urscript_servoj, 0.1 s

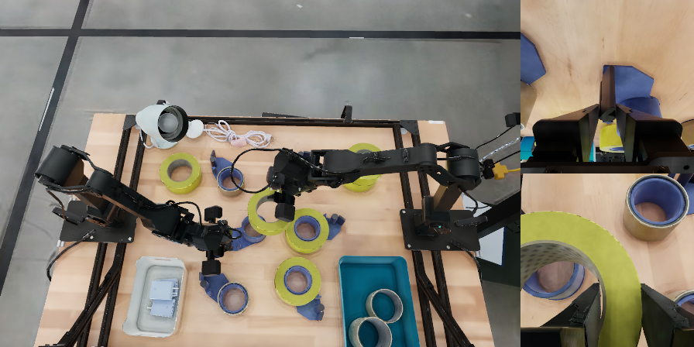R joints -6 104 72 -24 -1 -1, 56 -4 130, 6 57 -82, 99 -10 1, 25. L joints -16 92 36 0 -11 -17, -73 116 43, 2 -57 -82, 100 4 -1, 19. Camera -305 20 1040, 42 1 -91, 2 -100 0
servoj([-0.1027, 1.8112, 1.2632, -0.4166, -0.0114, -0.0248]) # right
rq_move(174) # right
servoj([-0.2812, 1.6118, 0.6369, -0.0005, -0.1863, -0.2941]) # left
rq_move(196) # left

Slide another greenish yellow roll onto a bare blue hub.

servoj([-0.0753, 1.9007, 1.3582, -0.4203, -0.0189, -0.0531]) # right
rq_move(255) # right
rq_move(255) # left
